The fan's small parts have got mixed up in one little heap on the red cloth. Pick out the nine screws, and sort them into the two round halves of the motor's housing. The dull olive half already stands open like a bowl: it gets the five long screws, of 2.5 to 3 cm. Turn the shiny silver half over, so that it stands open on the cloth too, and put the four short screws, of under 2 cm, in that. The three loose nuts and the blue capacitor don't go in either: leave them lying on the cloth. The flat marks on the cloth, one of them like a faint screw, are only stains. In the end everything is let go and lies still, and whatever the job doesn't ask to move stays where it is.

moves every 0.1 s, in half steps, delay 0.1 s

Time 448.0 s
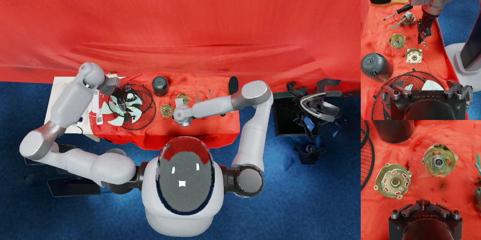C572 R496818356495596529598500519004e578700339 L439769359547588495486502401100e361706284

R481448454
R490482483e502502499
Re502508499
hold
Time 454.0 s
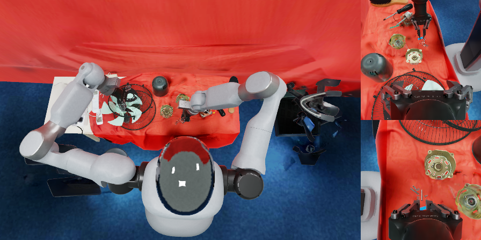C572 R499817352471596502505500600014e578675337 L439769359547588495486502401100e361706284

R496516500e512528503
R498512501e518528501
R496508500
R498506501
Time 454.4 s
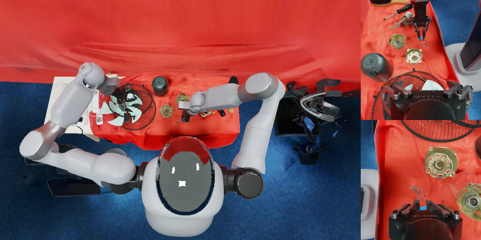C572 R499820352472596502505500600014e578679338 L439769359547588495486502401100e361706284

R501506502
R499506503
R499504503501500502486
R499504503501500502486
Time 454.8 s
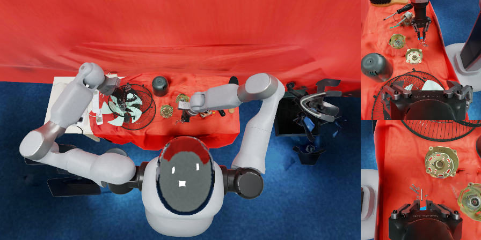C572 R499820352471596502505500600014e578680338 L439769359547588495486502401100e361706284

R503504501500500500493
hold
R503458521
R504414540
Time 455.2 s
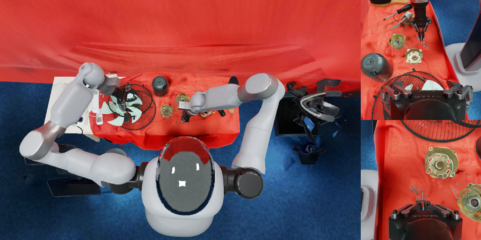C572 R499820352471596501504500600004e579679337 L439769359547588495486502401100e361706284

R500430539
R498476516
R500502496
hold
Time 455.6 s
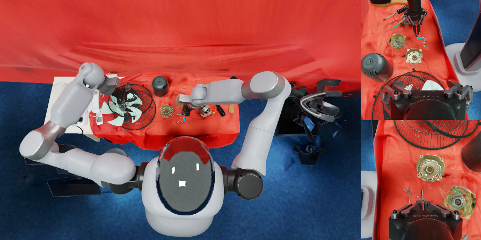C572 R499810357471596502504499600004e580672335 L439769359547588495486502401100e361706284

hold
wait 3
R500500515
R502498530
R504496557
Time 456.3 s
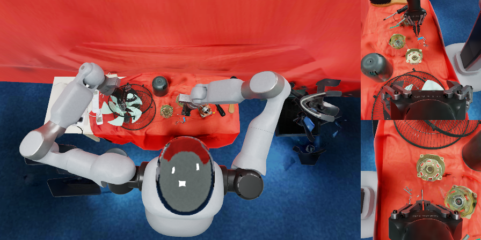C572 R499810358471596501504500600004e580672335 L439769359547588495486502401100e361706284

R506496572502498499497
R507496574
R507500574502498499497
R507504576
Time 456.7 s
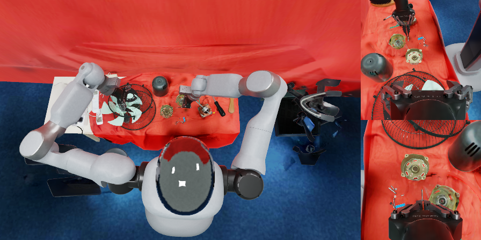C572 R500809369471596501503500600004e577673336 L439769359547588495486502401100e361706284

R506504567503498501497e497530508
R505520550e502542510
R503538536
R502538519
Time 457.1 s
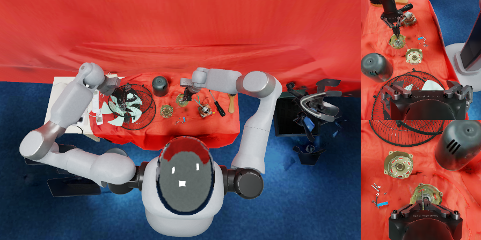C572 R501812381471596501502500600004e575679338 L439769359547588495486502401100e361706284

R500530509
R500516504500498500514e510528502
R502508504502498499511e515522500
R497500503500502500508
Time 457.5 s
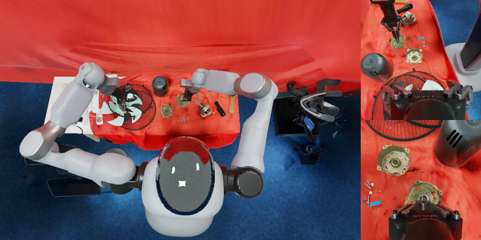C572 R501817383471596501501500600009e575684339 L439769359547588495486502401100e361706284

hold
R499472503
R498446501
R497434484
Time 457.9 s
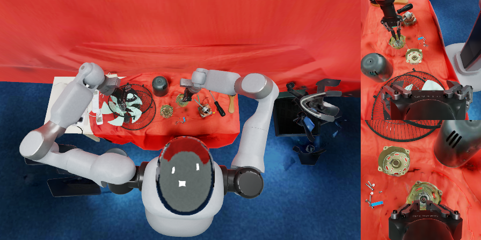C572 R501814382472596500502500600014e576684339 L439769359547588495486502401100e361706284

R497442460
R496468467
R497488488
hold
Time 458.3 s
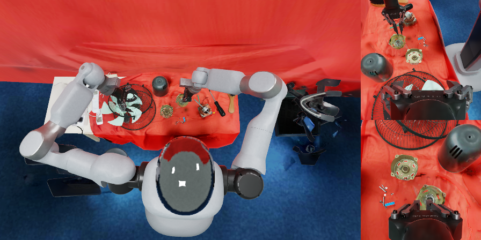C572 R501806377471596500501500600014e580677337 L439769359547588495486502401100e361706284

R502498504
R502498504
R502498504
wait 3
R502508486e508502499
R510528443e524508494
R514546389e541514488
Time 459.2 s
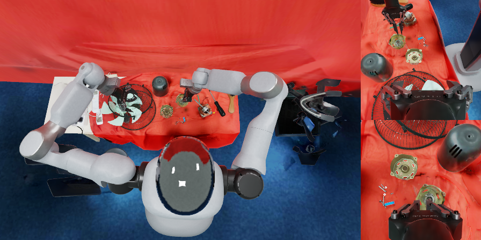C572 R501806377471596501502499600014e580676336 L439769359547588495486502401100e361706284

R516552348e548520485
R514538349e544518485
R508520391e530512489
R502508445e515506495
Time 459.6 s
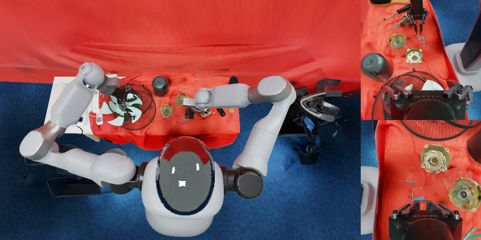C572 R504814353471596502502499600014e589680334 L439769359547588495486502401100e361706284

R499502483
R500502496
hold
hold
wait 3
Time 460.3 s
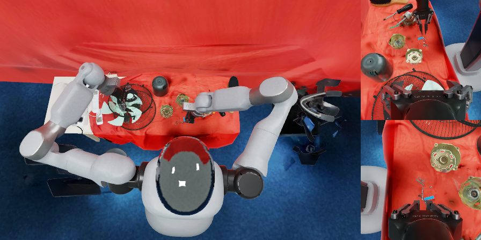C572 R505815348471596501502500600014e590681333 L439769359547588495486502401100e361706284

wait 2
R479508503
R460518504
R466520502e454502519
R486520502e464494514
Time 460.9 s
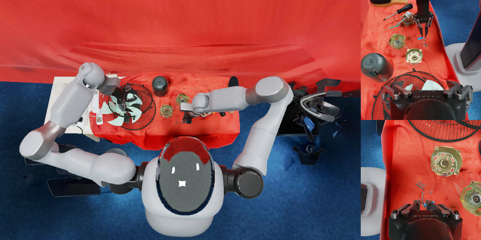C572 R501817349471596501502500600014e588683335 L439769359547588495486502401100e361706284

R500512504
R499506503
R498502501500498500486
R498502501500498500486
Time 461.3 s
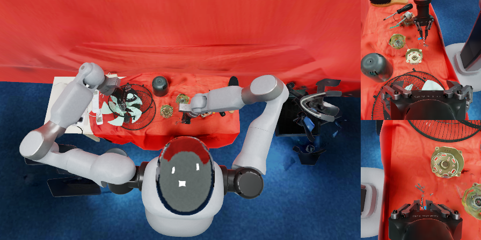C572 R499819349471596501502500600010e583682336 L439769359547588495486502401100e361706284

R500502500500498500493
R500502500e490490502
R500490500e491480500
R500480500
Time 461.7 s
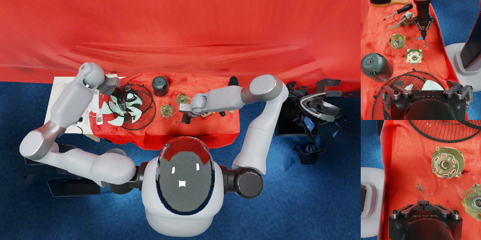C572 R499819349471596501501500600000e583681336 L439769359547588495486502401100e361706284

R533454514
R566436525
R552454527
R517484510e505476491
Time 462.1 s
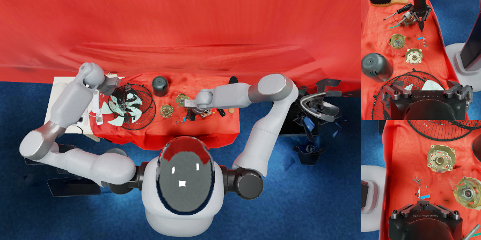C572 R507811352471596501501500600000e587673333 L439769359547588495486502401100e361706284

R500500496e492490501
hold
hold
hold
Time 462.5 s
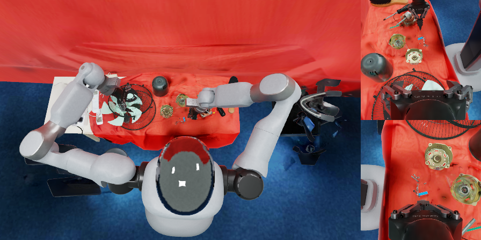C572 R508810352471596501501500600000e587672332 L439769359547588495486502401100e361706284

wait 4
R482514495500500500514
R466528487500500500514
R456538480500500500512
R457538482
R471530489
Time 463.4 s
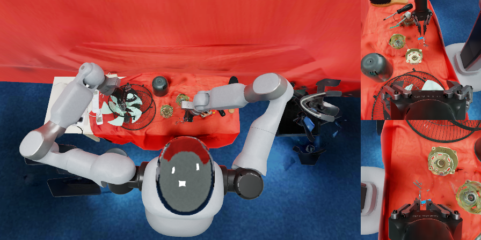C572 R503814350471596501501499600013e584675335 L439769359547588495486502401100e361706284

R488524497
R497516503
R498512501
R501506502500500500487
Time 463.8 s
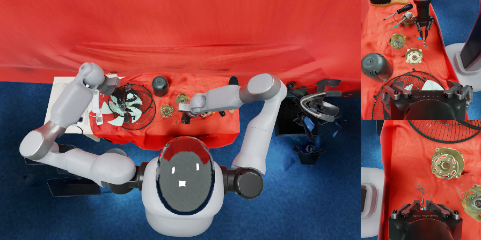C572 R499819349471596501501500600013e580680337 L439769359547588495486502401100e361706284

R500504500500500500487
R500502500500500500493
hold
R500492500
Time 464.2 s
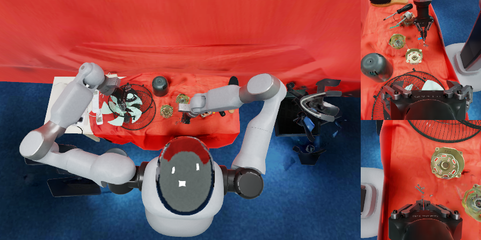C572 R499820349471596501501500600004e581679337 L439769359547588495486502401100e361706284

R500482500
R534452513
R569430528
R554452528
R518484512
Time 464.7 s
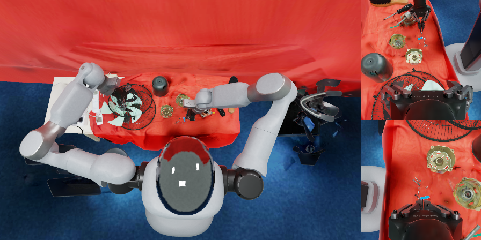C572 R506811352471596501501500600004e586672333 L439769359547588495486502401100e361706284

R500500496
hold
hold
R497500512500502500497
R494498527500506500497
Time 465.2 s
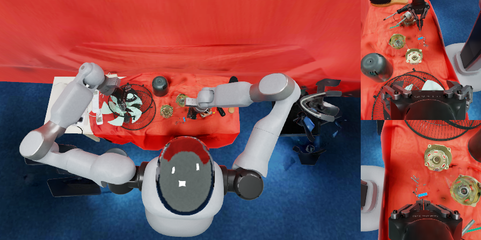C572 R507809352471596501501500600004e587671332 L439769359547588495486502401100e361706284

R486498552500512500497
R482498567500514500497
R484498562503512501497
R486496563502512499497e472502510
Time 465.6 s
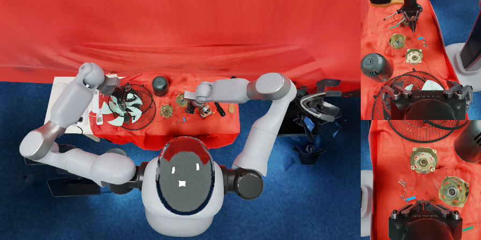C572 R505809363471596503509500600004e584672334 L439769359547588495486502401100e361706284

R484498568500516500497e466504513
R484496577502516499497
R485504575500516500497
R481508574500514500497
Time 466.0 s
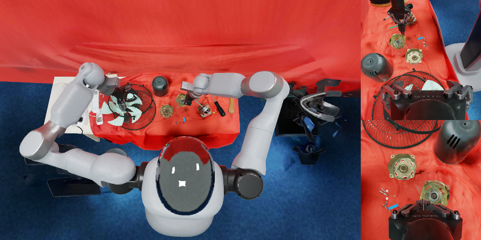C572 R502808374472596506518500598004e580673336 L439769359547588495486502401100e361706284

R488508556502512499497
R490522537502508499497
R493540527500506500497
R495540513
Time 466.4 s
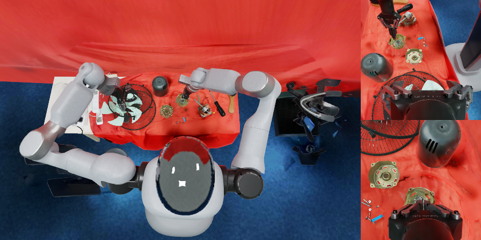C572 R499812386472596509526499596004e574679339 L439769359547588495486502401100e361706284

R500532504
R501516502500500500514
R501508502500500500511
R501502502500500500508
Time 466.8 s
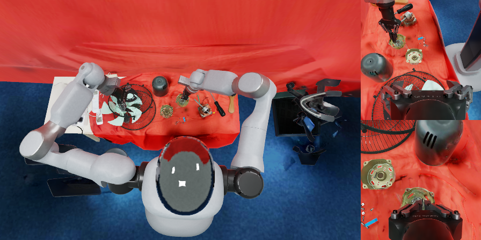C572 R499817387472596508528500596009e573683340 L439769359547588495486502401100e361706284

hold
R499476498
R499448498
R500438480
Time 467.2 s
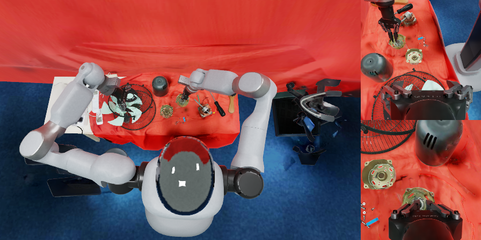C572 R499814387472596508527500596014e573681339 L439769359547588495486502401100e361706284

R501444458
R502470464
R499488487
hold
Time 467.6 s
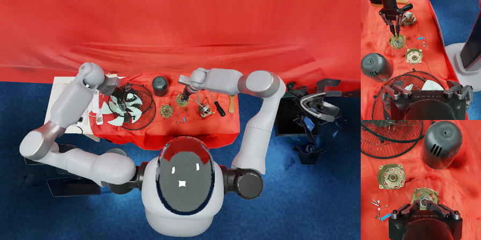C572 R499805382472596508527500596014e577674337 L439769359547588495486502401100e361706284

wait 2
R498506486500498500500e497496499
R493520444501496502500e490482498
R495536395501492502500e479468496
R510544355497492499500e471458493
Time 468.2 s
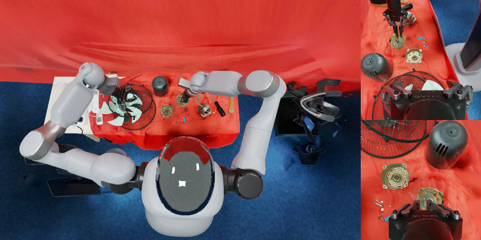C572 R498808376470595509526499596014e576672336 L439769359547588495486502401100e361706284

R533540347497500497500e468456492
R546530368498504495500e474460492
R541518410498502495500e482474495
R519508459e490488498
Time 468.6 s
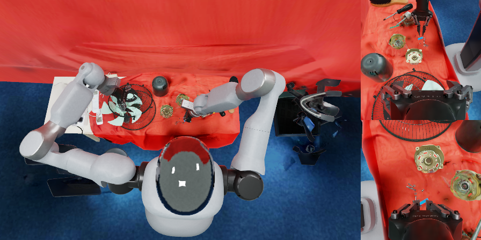C572 R503814350472595509527499596014e571665335 L439769359547588495486502401100e361706284

R507502490
hold
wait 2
R481510506500502500500
R461518511
